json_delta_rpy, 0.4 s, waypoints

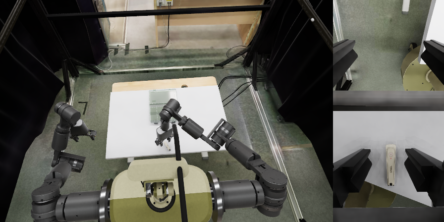R 381 -33 32, 1 1 -100, 45 -89 -1, 44. L 399 429 108, -3 1 -100, 4 -100 -2, 78. Camera -94 -11 1224, 50 -4 -86, -7 -100 0

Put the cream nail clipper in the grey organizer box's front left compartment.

{"right": {"position": {"x": -1.5, "y": -2.0, "z": -16.8}, "rotation": {"roll": -0.1, "pitch": -0.1, "yaw": 0.3}, "grip": 0.56}}
